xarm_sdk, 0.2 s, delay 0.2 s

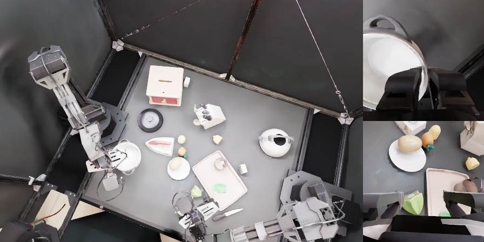R -149 -30 99, 65 31 -69, 71 -59 40, 56. L -139 329 77, -1 0 -100, -65 76 1, 3. Camera -175 27 1064, 29 10 -95, 34 -94 1
right.set_servo_cartesian([-148.6, -30.4, 99.1, 150.1, -37.0, 69.4])
right.set_gripper_position(850)
left.set_servo_cartesian([-139.2, 329.4, 76.9, 179.7, -0.7, -139.6])
left.set_gripper_position(52)

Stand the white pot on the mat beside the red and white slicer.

right.set_servo_cartesian([-148.6, -30.2, 99.3, 150.1, -37.0, 69.4])
left.set_servo_cartesian([-138.9, 329.2, 56.8, 179.7, -0.6, -139.8])
left.set_gripper_position(6)
